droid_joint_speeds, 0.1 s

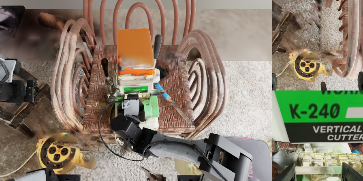R joints 63 96 51 18 57 23, 309 -7 569, 97 5 -25, 6 -100 1, 55. L joints 14 76 98 -83 6 11, 276 359 708, 49 1 -87, 2 -100 -1, 98. Camera -26 -34 1268, 48 1 -88, 1 -100 0

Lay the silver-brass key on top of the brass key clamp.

[-0.14, 0.14, 0.08, 0.15, -0.11, -0.10, 0.51, 0.00, 0.00, 0.00, 0.00, 0.00, 0.00, 0.00]
